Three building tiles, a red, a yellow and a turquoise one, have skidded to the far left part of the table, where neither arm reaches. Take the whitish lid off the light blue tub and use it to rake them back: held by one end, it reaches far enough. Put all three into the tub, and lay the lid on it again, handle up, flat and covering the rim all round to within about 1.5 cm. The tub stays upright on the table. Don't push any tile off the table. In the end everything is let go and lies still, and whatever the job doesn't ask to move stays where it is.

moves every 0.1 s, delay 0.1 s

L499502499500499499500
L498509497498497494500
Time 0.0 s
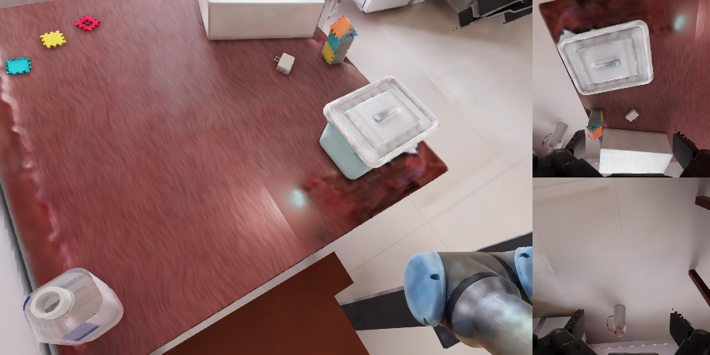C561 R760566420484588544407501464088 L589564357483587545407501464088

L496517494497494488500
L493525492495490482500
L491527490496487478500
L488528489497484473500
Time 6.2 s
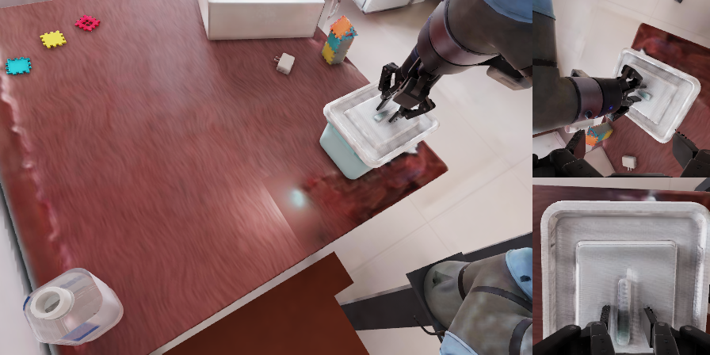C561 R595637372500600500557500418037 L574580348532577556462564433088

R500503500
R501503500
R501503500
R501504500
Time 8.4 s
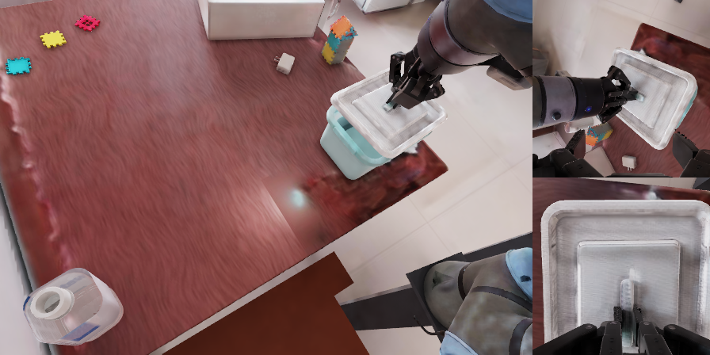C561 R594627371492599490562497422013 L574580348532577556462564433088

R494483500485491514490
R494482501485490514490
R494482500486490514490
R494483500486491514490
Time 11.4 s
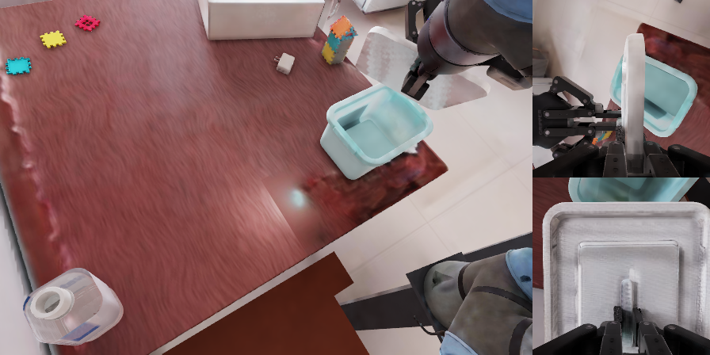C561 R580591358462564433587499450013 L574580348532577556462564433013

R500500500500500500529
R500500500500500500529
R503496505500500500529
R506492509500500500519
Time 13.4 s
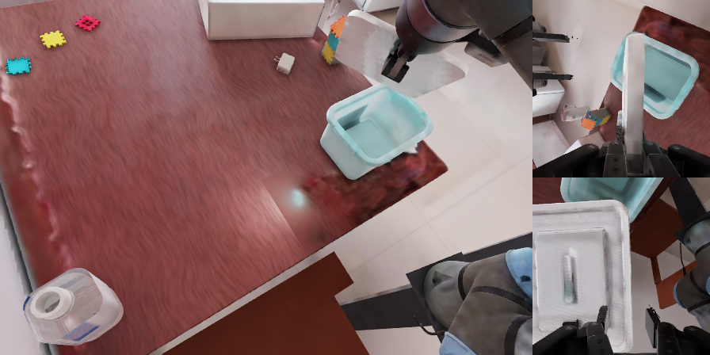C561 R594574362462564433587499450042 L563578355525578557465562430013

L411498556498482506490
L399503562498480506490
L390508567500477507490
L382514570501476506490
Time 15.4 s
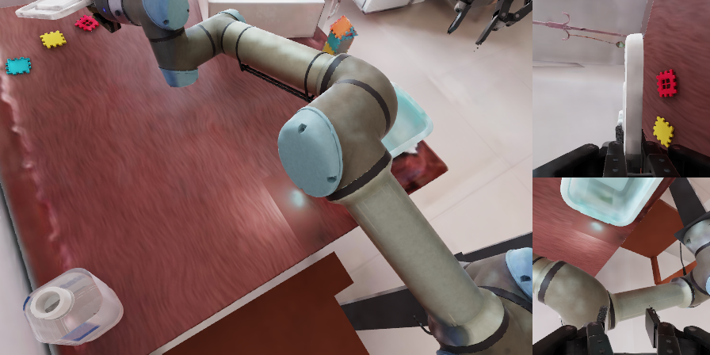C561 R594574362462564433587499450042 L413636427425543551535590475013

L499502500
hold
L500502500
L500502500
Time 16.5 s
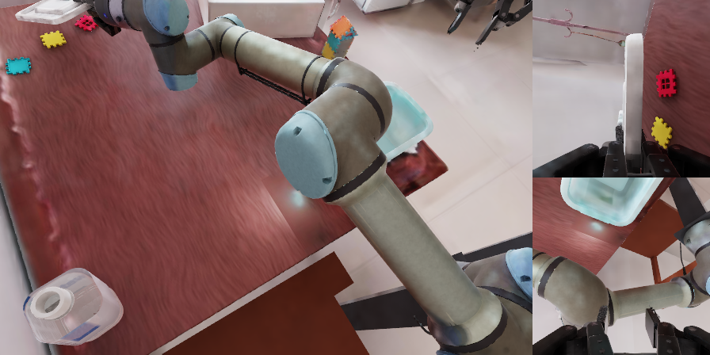C561 R594574362462564433587499450042 L413637427425542551535591476013

L503531501496500495490
L503522501497500496490
L502506501
hold
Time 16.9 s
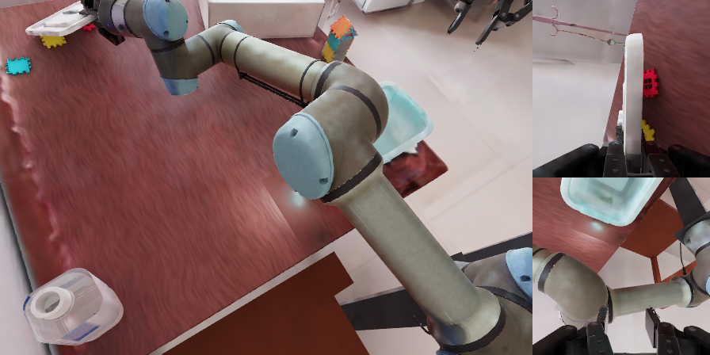C561 R594574362462564433587499450042 L413645427427547549539588473013

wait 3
L500500500
hold
L500501500
L500502500
L500503500
L500504500
L500506500
L500506500
L500505500
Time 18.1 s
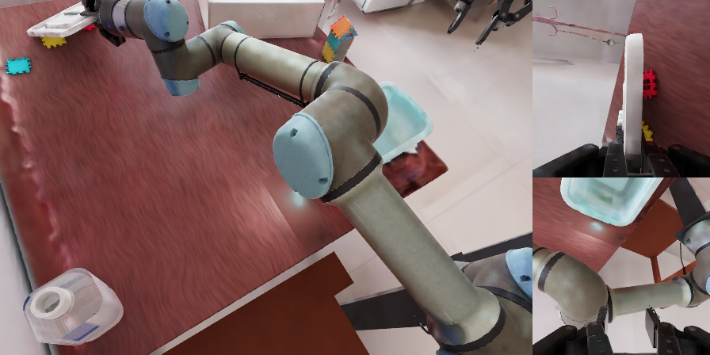C561 R594574362462564433587499450042 L414646427427548549539588473013

L500505500
L500505500
L500505500
L500506500
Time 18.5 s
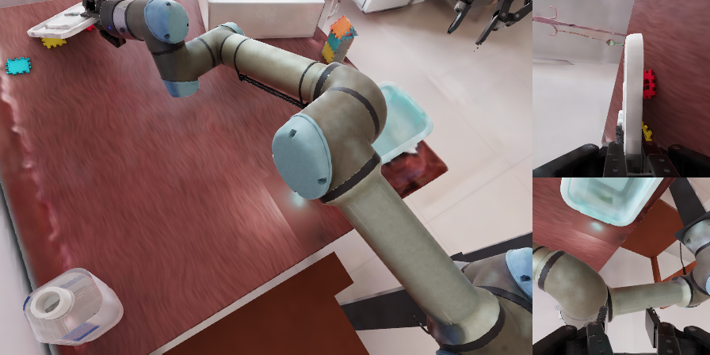C561 R594574362462564433587499450042 L414647427427547550539588473013

L500500500
hold
hold
hold
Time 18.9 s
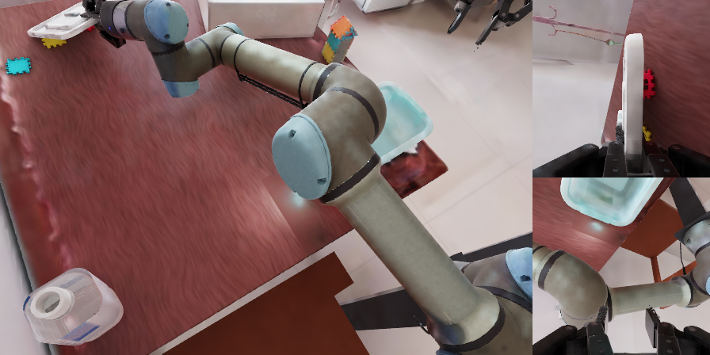C561 R594574362462564433587499450042 L414647427427547549539588473013

L505498497
L510497493499500499490
L513496491499500498490
L513494491498500497490
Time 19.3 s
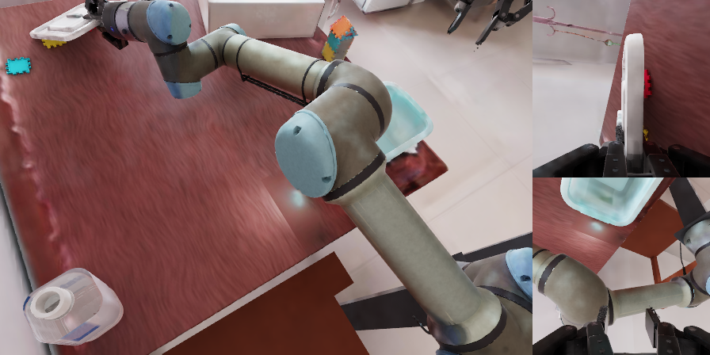C561 R594574362462564433587499450042 L416647425428549549540587472013

L513494491
L514494491498500498490
L513495491499500498490
L513494491498500497490
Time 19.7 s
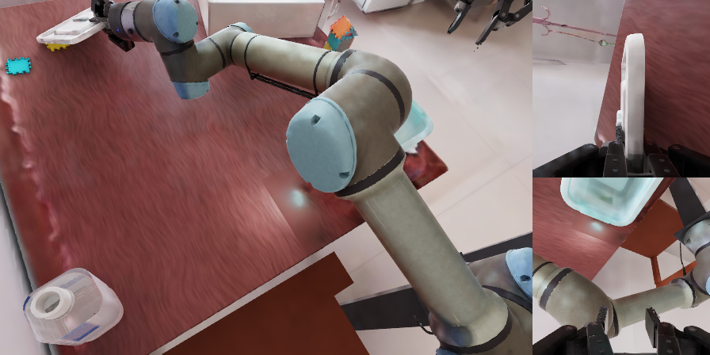C561 R594574362462564433587499450042 L421645422429552548543585470013

L510496493
L510496493
L511496493499500498490
L513495491
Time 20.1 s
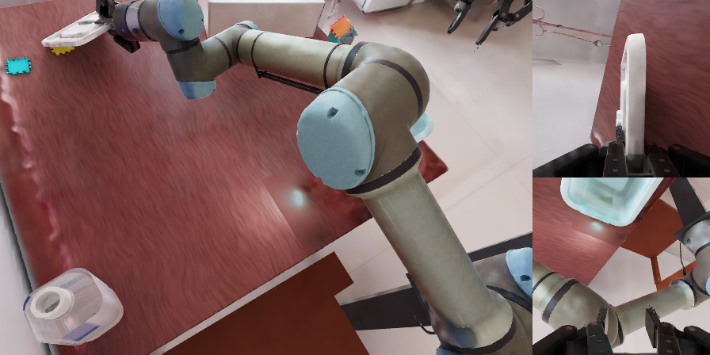C561 R594574362462564433587499450042 L425644419431555547545584469013

L513494491498500497490
L514495491498500498490
L514494491498500497490
L514495490
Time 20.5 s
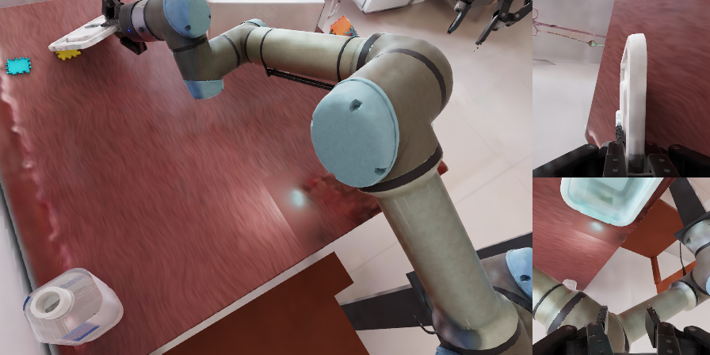C561 R594574362462564433587499450042 L429643416432558546548582467013

L513495491499500497490
L509496494
L509495494499500498490
L510496493498500498490
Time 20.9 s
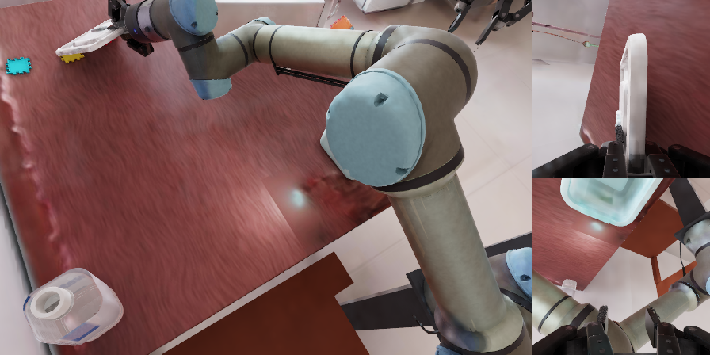C561 R594574362462564433587499450042 L434642413434561545550579466014

L514495490498500498490
L513495491498500498490
L513495491499500498490
L513494491498500497490
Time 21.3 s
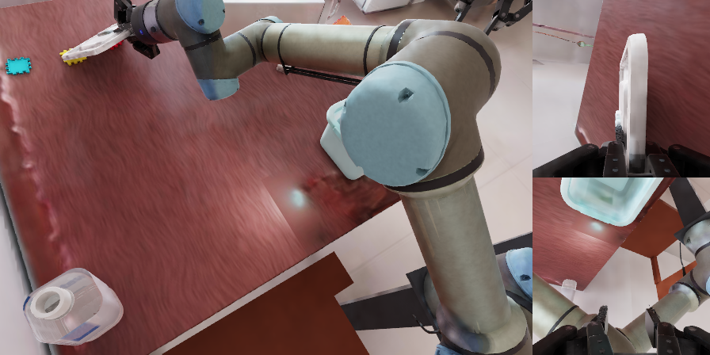C561 R594574362462564433587499450042 L438640410436564543552577464014

L514495491498500497490
L514494491
L513495491499500498490
L513495490499500498490
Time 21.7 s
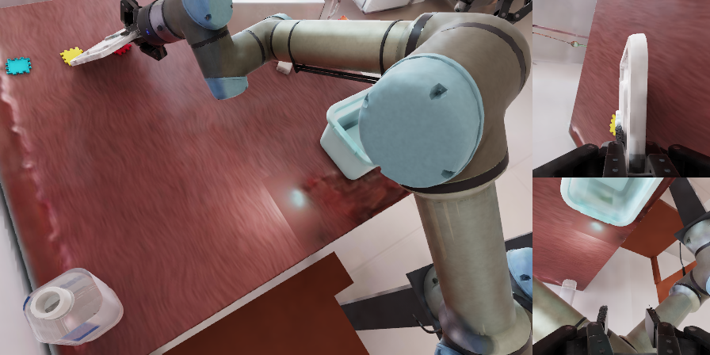C561 R594574362462564433587499450042 L443639407438566542555575462014

L513495491498500497490
L514495491498500497490
L514494491498500497490
L513495491
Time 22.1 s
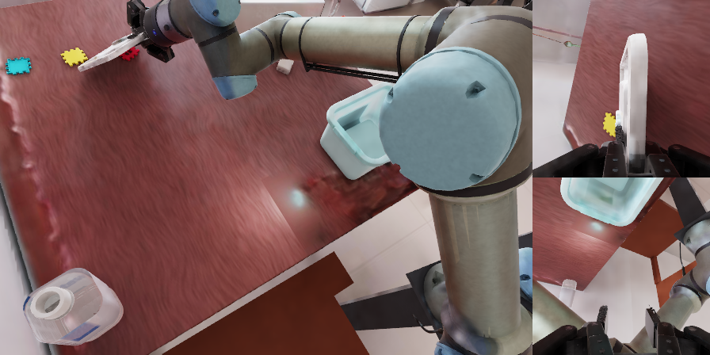C561 R594574362462564433587499450042 L448638403441570540558571460014

L513495491499500498490
L512496492498500498490
L513495491498500497490
L513495491498500497490
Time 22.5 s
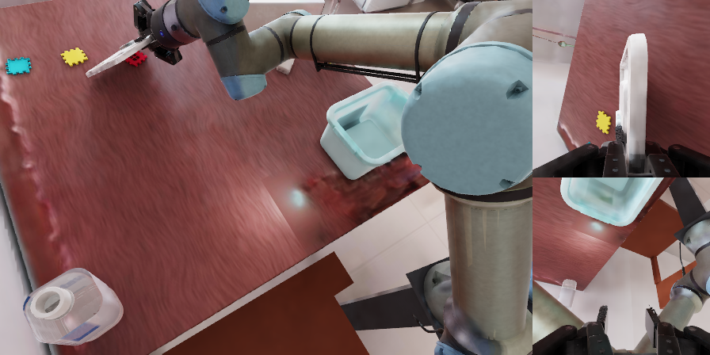C561 R594574362462564433587499450042 L453636400443572539560569459014

L514495490499500497490
L513495491498500498490
L513496491498500498490
L513495491498500498490
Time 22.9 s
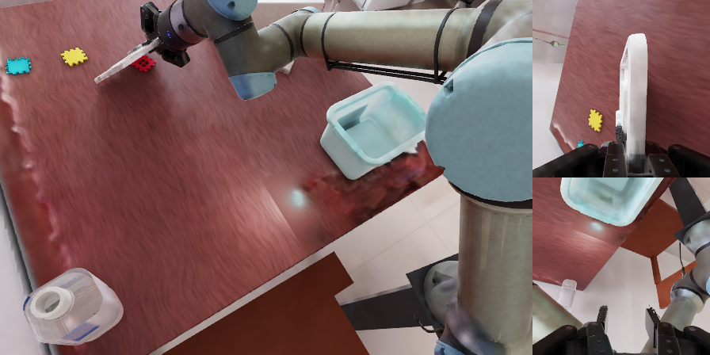C561 R594574362462564433587499450042 L458635397445575537562566457014

L514496490499500497490
L512496492
L512496492499500498490
L512496492498500498490
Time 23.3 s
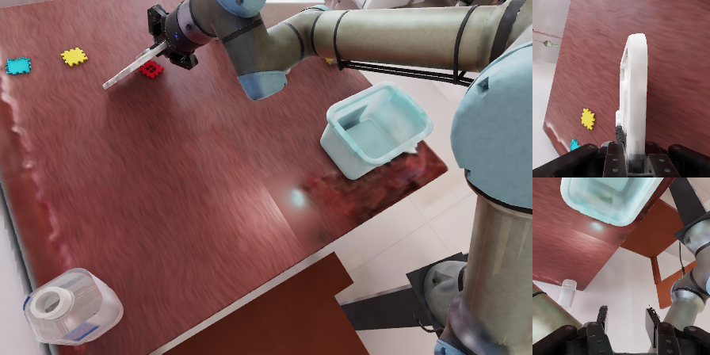C561 R594574362462564433587499450042 L462634393448577536564564456014

L514496491498500497490
L513496491498500497490
L513496491498500497490
L514495491498500497490
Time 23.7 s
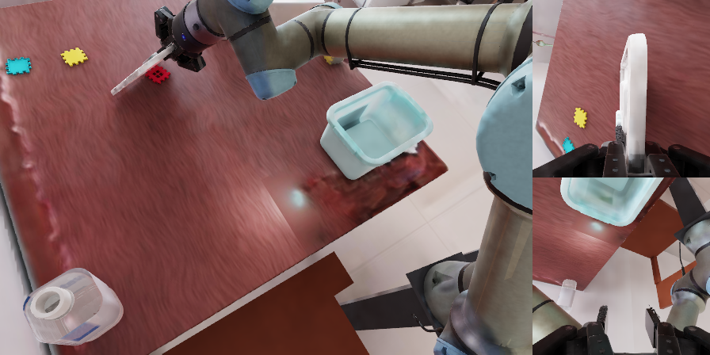C561 R594574362462564433587499450042 L467633390451580534566560455014

L514496490498500497490
L511496492
L506474496
L502452499
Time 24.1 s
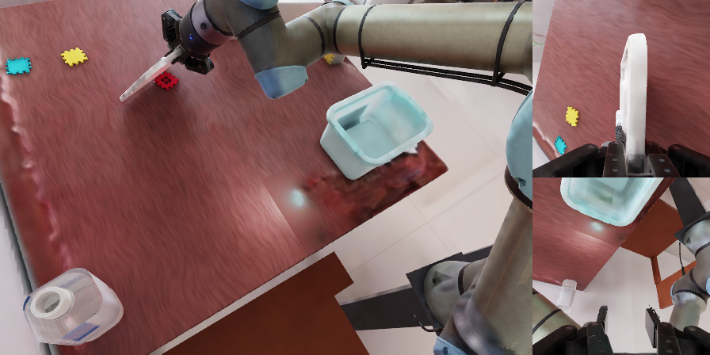C561 R594574362462564433587499450042 L471631387453582532568557453014

L500433501
L499433500
L499456500
L500480500
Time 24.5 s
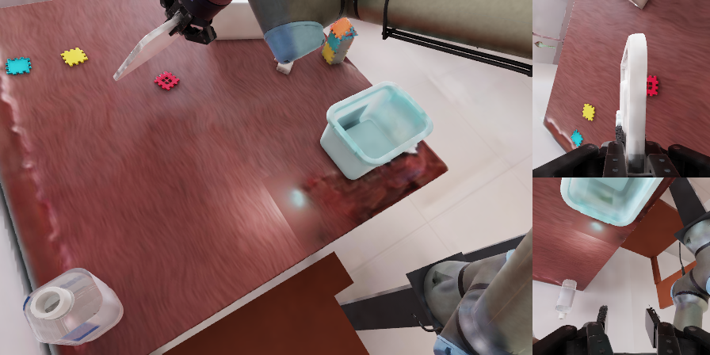C561 R594574362462564433587499450042 L471611387453582532568557453014

hold
hold
hold
hold
